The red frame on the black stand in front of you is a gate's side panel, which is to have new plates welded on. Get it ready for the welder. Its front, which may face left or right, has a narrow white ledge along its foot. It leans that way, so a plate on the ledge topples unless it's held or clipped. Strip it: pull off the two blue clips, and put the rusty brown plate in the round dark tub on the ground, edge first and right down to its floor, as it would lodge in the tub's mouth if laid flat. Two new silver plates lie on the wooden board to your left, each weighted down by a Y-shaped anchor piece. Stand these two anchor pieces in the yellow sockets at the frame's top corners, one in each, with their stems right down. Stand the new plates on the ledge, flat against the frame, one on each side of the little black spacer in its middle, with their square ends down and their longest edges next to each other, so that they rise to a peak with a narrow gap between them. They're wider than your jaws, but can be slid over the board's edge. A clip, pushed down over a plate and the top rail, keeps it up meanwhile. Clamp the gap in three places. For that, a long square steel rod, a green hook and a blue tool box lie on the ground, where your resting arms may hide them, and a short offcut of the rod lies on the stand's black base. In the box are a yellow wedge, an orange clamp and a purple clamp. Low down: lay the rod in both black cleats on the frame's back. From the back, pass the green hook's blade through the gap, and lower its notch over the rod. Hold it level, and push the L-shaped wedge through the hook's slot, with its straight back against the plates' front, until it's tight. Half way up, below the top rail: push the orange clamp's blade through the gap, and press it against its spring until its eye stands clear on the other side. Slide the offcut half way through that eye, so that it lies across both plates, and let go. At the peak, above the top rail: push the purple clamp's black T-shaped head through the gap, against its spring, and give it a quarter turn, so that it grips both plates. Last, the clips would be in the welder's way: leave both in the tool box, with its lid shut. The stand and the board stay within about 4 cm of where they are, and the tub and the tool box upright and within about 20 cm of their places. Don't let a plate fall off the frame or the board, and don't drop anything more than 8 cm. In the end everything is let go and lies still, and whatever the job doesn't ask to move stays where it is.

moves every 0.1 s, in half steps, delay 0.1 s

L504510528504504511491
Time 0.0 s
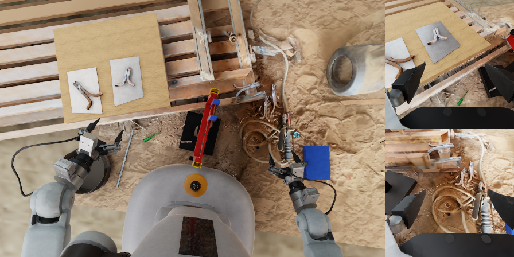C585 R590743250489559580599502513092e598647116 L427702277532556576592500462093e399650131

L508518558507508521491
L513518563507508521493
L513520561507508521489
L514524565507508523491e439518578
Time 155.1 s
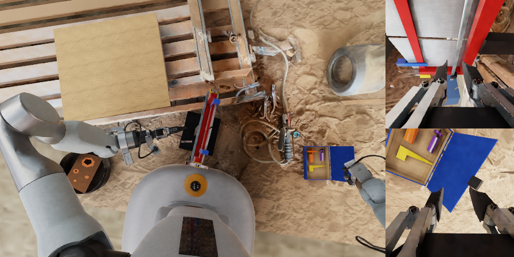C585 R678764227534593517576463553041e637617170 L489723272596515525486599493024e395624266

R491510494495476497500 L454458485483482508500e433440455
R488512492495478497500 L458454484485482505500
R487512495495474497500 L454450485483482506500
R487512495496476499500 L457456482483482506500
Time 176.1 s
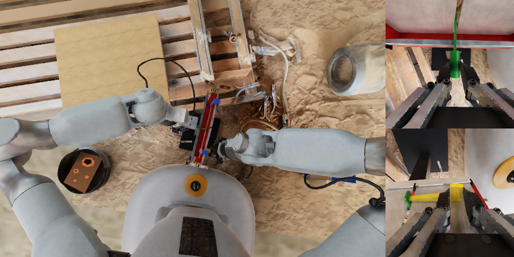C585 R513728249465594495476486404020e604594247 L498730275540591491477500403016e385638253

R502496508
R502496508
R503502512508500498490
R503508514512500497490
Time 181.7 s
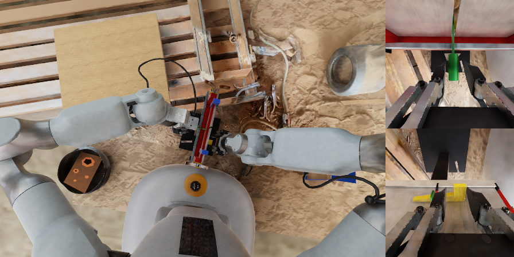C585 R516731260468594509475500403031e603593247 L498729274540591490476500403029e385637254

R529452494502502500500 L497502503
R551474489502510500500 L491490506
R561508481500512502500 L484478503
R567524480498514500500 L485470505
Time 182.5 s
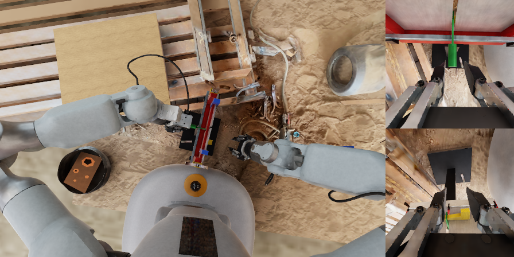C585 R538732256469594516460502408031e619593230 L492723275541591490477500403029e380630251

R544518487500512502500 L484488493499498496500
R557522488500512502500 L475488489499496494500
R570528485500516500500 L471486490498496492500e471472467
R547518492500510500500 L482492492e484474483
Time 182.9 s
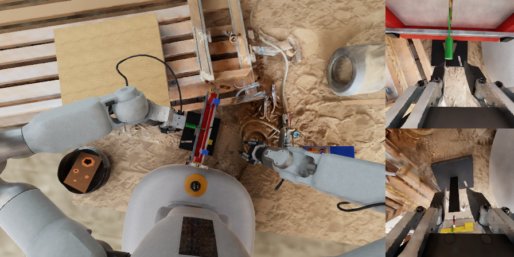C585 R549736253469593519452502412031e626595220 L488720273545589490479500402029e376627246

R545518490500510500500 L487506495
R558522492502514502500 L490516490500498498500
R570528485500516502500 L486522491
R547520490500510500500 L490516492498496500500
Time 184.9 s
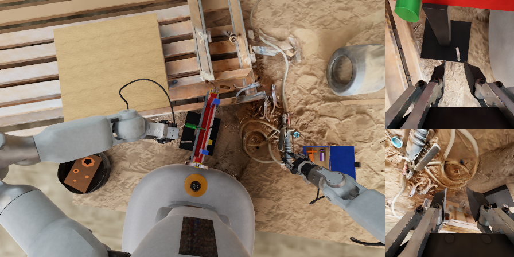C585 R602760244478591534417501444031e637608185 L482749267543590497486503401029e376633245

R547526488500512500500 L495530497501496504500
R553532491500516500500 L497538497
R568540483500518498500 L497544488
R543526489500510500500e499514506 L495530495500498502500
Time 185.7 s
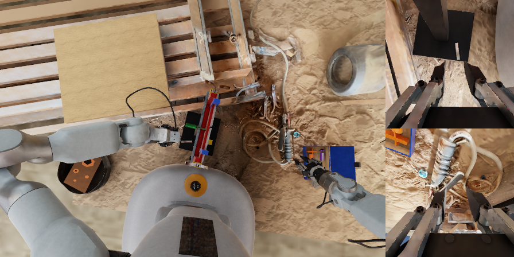C585 R623772241485591539407501464031e637615192 L482763265541591499489504401029e380640247

R542530487498512498500 L495532497
R549536492500516502500 L500538498500496502500
R562544485500518500500 L499544494498496502500
R544530487500512498500 L497530495
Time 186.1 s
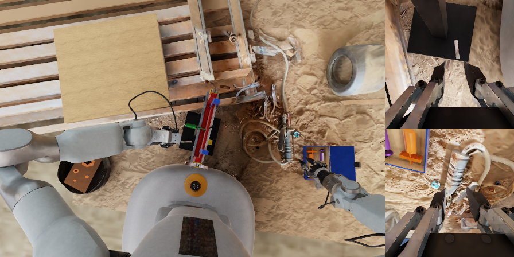C585 R634780238490591541403500476031e635621197 L482770264540592500491503400029e382645247

R540530487498512498500 L498532498498496502500
R549536490498516500500 L500538498
R557540488500516500500e493544504 L501542496498496502500
R545528488500512500500e497532495 L498532498
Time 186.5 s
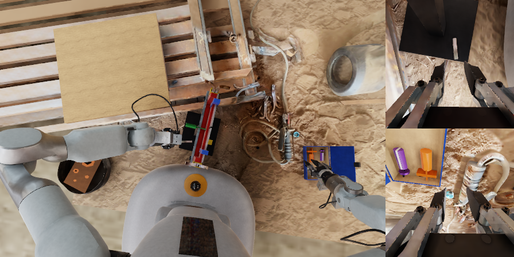C585 R642786237494591541401500486031e634627199 L482777263539592500493503400029e385648248

R537524490500510500500 L498526498498496502500
R532522495500510500500 L498524500
R529522494500508498500 L500522500
R525518493500508500500 L498516502
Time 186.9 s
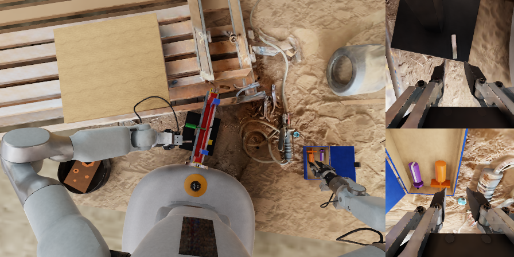C585 R649790235497591542400500494031e633633199 L482782262538592500495502400029e387651249

R517514494500506500500 L498514502500496502500e511500512
R516510497500504500500 L498512502e511498514
R510508498 L498510502
R509508496500504500500 L497508505
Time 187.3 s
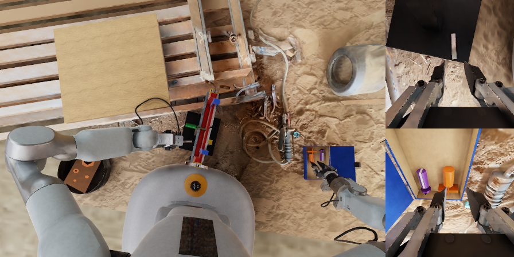C585 R652792235498591542400500497031e632636200 L482784262538593500496502400029e389652250

R509508496 L499508504
R509508496498504500500 L500508500
R510508498e499508488 L498508500
R504506499e501506487 L498506500
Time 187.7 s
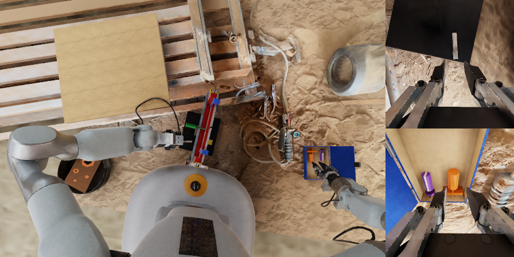C585 R654794235500591542400500500031e632637200 L483785262538593500496502400029e389653250

R503502497 L498504500
R501500496
R499500494
R499500496
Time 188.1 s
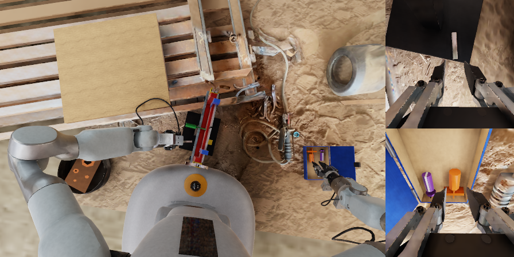C585 R654794235500591542400500500031e632638199 L482786262538593500496502400029e389653250

R499500496 L499498504
L499498504
hold
hold
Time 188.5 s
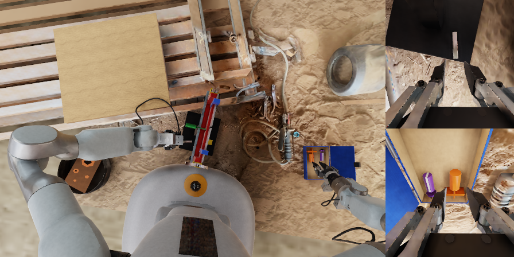C585 R654794234500591542400500500031e631639199 L482786262538593500496502400029e390654250

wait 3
R502526510 L507526496498492500493
R506552519 L513550493498486500493
R505552525 L514552489498492500494
R510540520 L510542498
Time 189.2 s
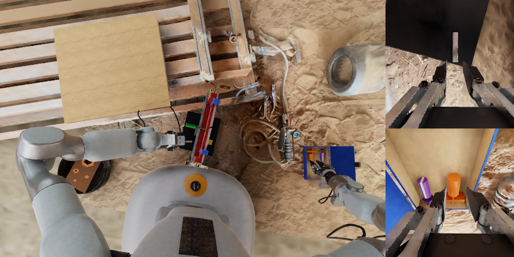C585 R654802237499591541400499500031e629645201 L484793261538593501502501400023e393658250

R511524512 L509526504
R506516509 L506518501
R507506505 L502510500
R505502503
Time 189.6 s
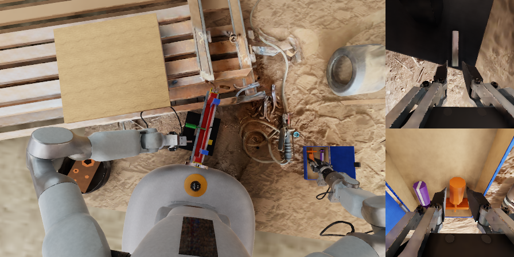C585 R655805239499591541400499500031e626651202 L486797262538593502502501400022e396661250

R504500501502502500468 L500502500500500500477
R502500502502502500468 L500502500500500500477
R500500502500500500479 L502500500500500500486
R500500502500500500479 L502500500500500500491
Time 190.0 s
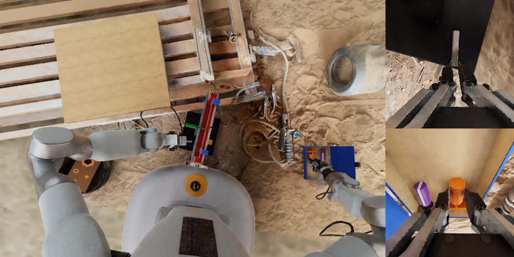C585 R655805239500591542400499501022e626650202 L486797262538593502502501400009e395660250

R500500502500500500479 L502500500500500500491
L500500500500500500491
R500476502 L500480500
R500450502 L500460500
R502436500 L505446503
R495440497 L507446503
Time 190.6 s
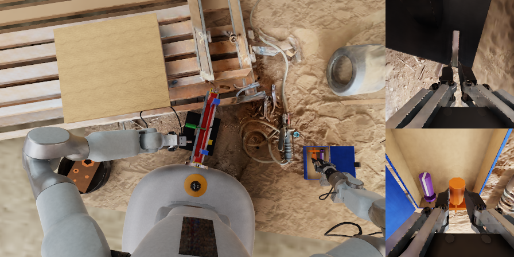C585 R656797239500591542400500500022e629644201 L485791262537593502502501400009e393658250

R492466500 L506466499
R494490501e507488484 L504486499
R494500499e504498489
hold
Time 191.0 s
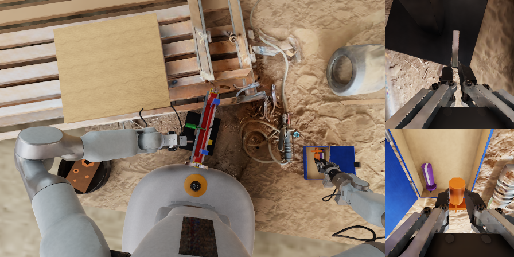C585 R655793239500591542400499500022e632637199 L486787261537593502502501400009e391656250

hold
hold
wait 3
R465480508502490500490 L497474495488492492491
R432460515502478500490 L494448491478484484491
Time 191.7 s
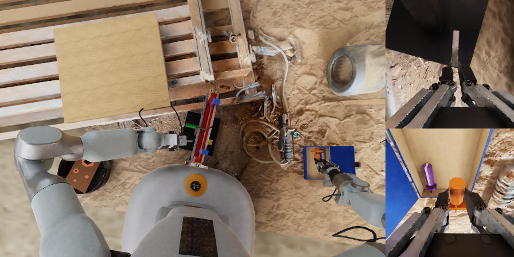C585 R654792239499591542400501497022e633635197 L486785260540592498505496400009e389654249

R410450521501476504490 L494436501476480483491
R410448521501478504490 L497434497474480483491
R410448521502476502490 L497434497476480483491
R410450519503476503490 L495436497476480485491
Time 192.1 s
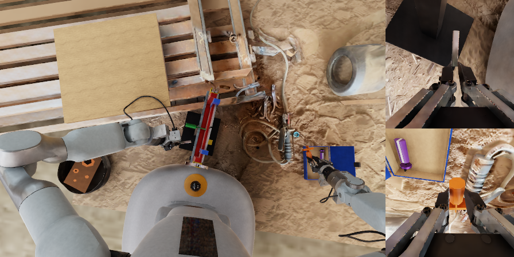C585 R637781243492591541402501478022e636625193 L484772259552585489518476405009e382648244

R408450522501478504490e509468455 L497436495476480485491
R412448521500476502490e506472452 L497436497476480483491e468482466
R412444527503476503490 L497438497474480483491e472486465
R412446527503476503490 L497442495474480483491
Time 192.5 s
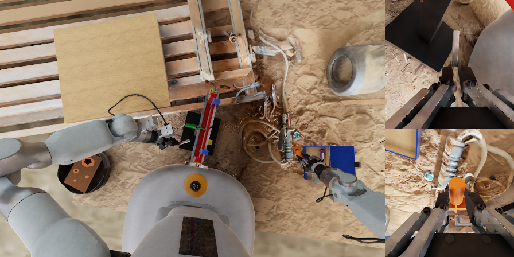C585 R620772246483591538408500461022e637619185 L483758258564575482528455415009e375643239

R411448525503476503490 L499444496476480483491
R409446525503476503490 L499446496474480485491
R411446523503476503490 L503448495474480485491
R411446523503476503490 L503450497474480483491
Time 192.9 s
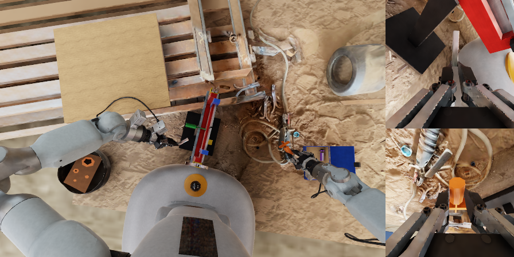C585 R603761250476590536416499445022e637615180 L484746257575563479533437430009e371640234

R421452521502478502490 L503460495476482485491
R428456519502480502490 L502470500481484488491
R440464515502484502490 L502474500484486491491
R442464514502484502490 L504474499484486491491
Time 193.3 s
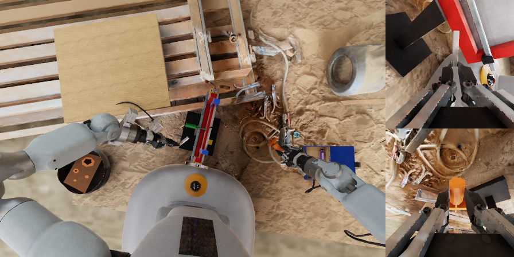C585 R589753253471590533425499434022e637614179 L484738257583552480534424445009e369638231

R438462515500482502490 L508470498481486488491
R442464516500484502490e500506500 L507476496483488489491
R442464516502482502490e500508502 L506480501484486491491
R439464511500482502490 L508476500481484490491
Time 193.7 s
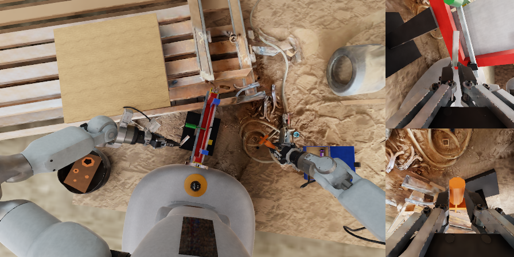C585 R578746256467590529433499425022e637615180 L486732257589542483532415459009e368638229

R443468510500484502490 L508476498483488489491
R440464515502482502490 L510478498483488489491
R437462513502480502490 L513478501481484490491
R442464514502482502490 L510480500484486491491
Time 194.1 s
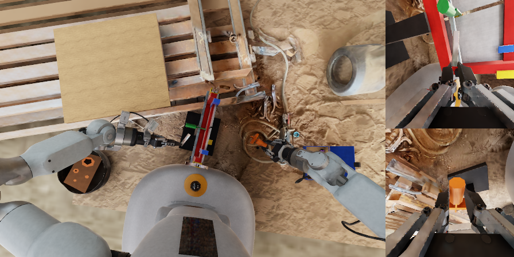C585 R565738258462589525444499417022e637615184 L489727257594532489528407476009e368638227

R444466514500484500490 L512480499483488489491
R440464515500482500490 L513476501481486488491
R442464514502482502490 L512482497483488489491
R443464512502482502490e496506529 L514480497483488489491
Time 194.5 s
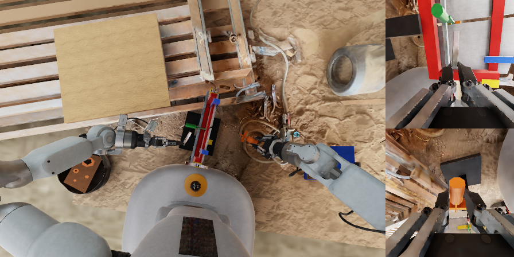C585 R555732261460589521453499412022e637615190 L491723257597524494523403489009e367638226

R439464513500482502490 L514476499481484490491
R441466513500484502490 L514478499483486489491
R443468510500484502490 L514480497483488489491
R443468512502484502490 L514480499481486490491
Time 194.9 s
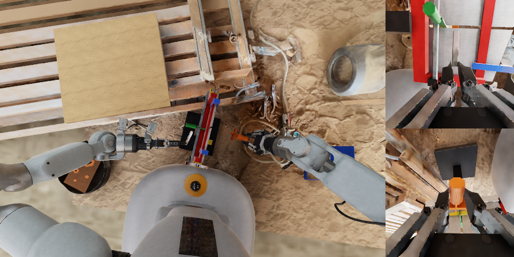C585 R544726263457589516464499407022e636615198 L493718258599516502516401504009e367639225

R448470513502484500490 L516480497483488489491
R467482507500490500490 L509490494491494494491
R473488506 L519498494
R472492504500496500490 L529498494498498498491
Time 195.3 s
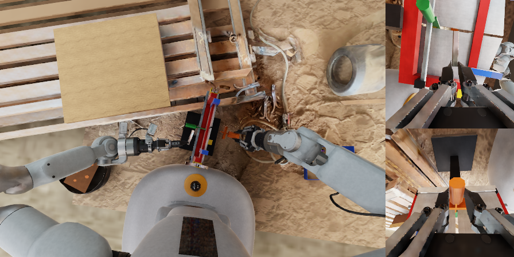C585 R536722265456589514470500405022e634614205 L496716258599512507511401512009e367640225

R469490507 L531498493
R477492505 L523498495
R480494502500496500490e491486526 L520500496
R484498501e491484526 L516498497498498498491e503514493
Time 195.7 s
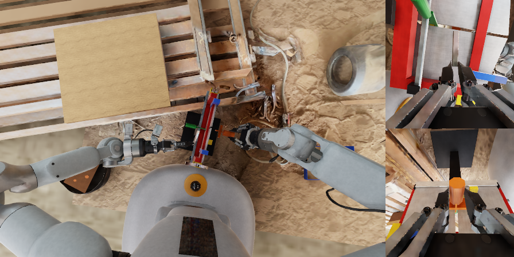C585 R531720266456589513473500404022e632614210 L501716257599512507511401513009e368642225

R486498503 L514498497e503514493
R488498503 L514500497
R489496504 L516498499
R488496503500498500490 L514498499
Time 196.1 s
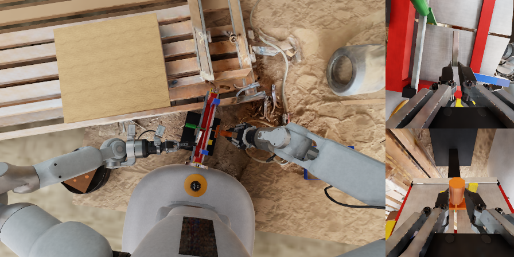C585 R529719266456589512473500404022e631612213 L503715257599511508510402514009e369644225

R492498502e493486516 L508498498
Re494486511 L504500499
hold
hold
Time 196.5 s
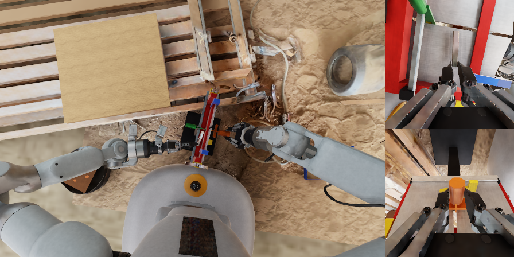C585 R528719266456589512474500403022e630611215 L504715257599511508510401514009e369644225

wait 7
R497498503500498502490
R495496503
R497498503
R494500501
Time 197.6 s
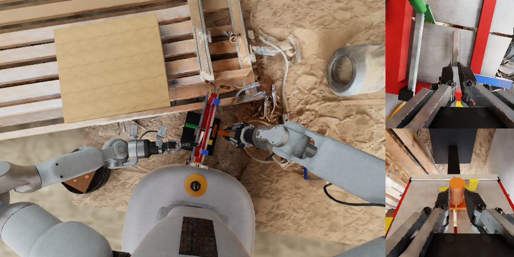C585 R527719267454588511475500403022e630610216 L504715257599511508510401514009e369645225

R495500503e491484516
R494500501e492482518
R497500503
R494500501
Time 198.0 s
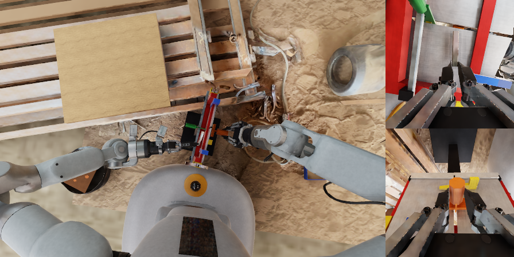C585 R525719267454588512475500403022e629609219 L504715257599511508510401514009e369645225

R488500503
R484500503
R482500504e485486526
R482500504e483482528
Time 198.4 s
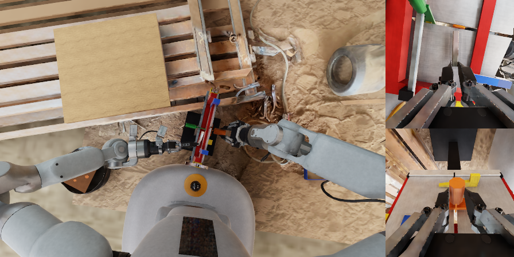C585 R522719268454588512475500403022e627608221 L504715257599511508510401514009e369645225

R493500504
R489498504
R484496503
R484496503
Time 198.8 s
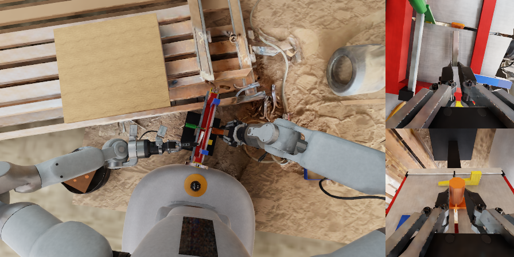C585 R521719268455589511475500403022e625606225 L504715257599511508510401514009e369645225

R482496504e486484521
R480496504e483480524
R481494506
R480492504
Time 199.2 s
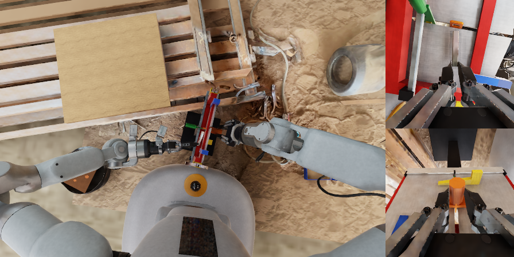C585 R520720268457589511474499403022e623604228 L504715257599511508510401514009e369645225

R500500500500500500490
hold
hold
R496498501
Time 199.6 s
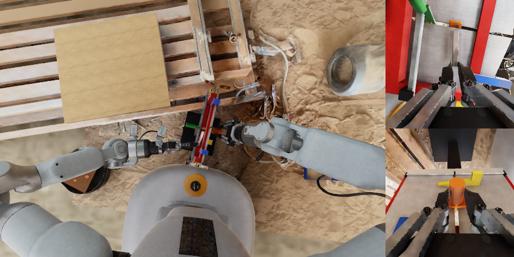C585 R520720268457590511474499403022e623604228 L504715257599511508510401514009e369645225

R492498502
R488496503
R490496502
R492496502e493492508
R492496502e495492507
R492496502
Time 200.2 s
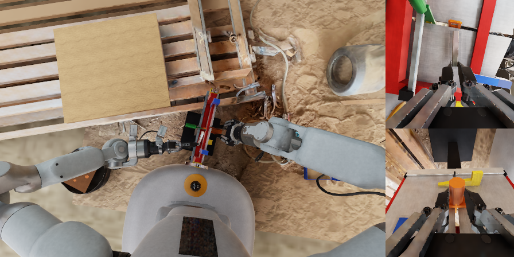C585 R520720268457590511474499403022e622603229 L504715257599511508510401514009e369645225

R492496502
R492496502
R492496502
R492496502
R488494503
R484494503
R484494503
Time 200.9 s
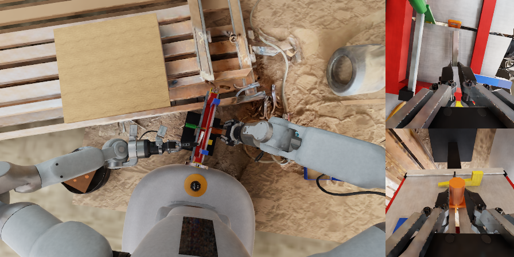C585 R520721269458590511474499404022e621603230 L504715257599511508510401514009e369645225

R486494503e493492508
R486492503e493492508
R486492503
R486492503
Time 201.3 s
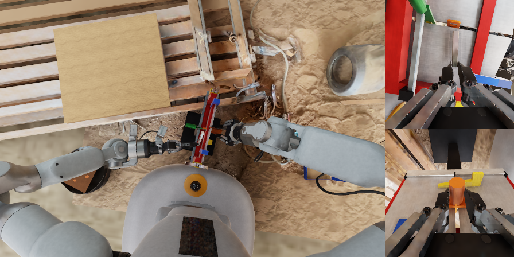C585 R520721269458590510474499404022e621602231 L504715257599511508510401514009e369645225

R486492503
R486492503
R486492503
R486492503 L504504501
R486492503 L507508503502500498492
R486492503 L506508501
R486492503 L506510501
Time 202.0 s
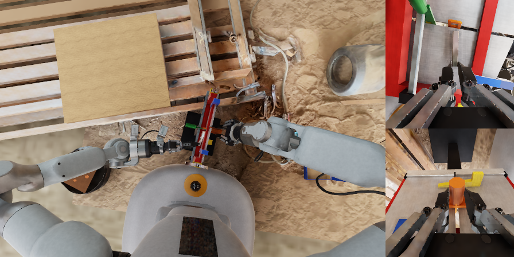C585 R520721269458590510474499404022e621602231 L505716257599510508509401513009e370646226

R486492503 L507508503
R486492503 L506508501502500500492
R486492503 L504504501
R486492503 L506500499
